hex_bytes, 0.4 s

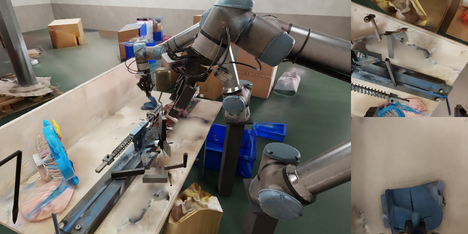R -173 627 1333, 12 99 -5, -93 13 33, 9. L -9 303 558, -47 88 2, -3 1 -100, 87. Camera 717, 0 51 86, 100 -1 0

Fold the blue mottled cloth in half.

80281380D800800800FFF80080080080080080000C
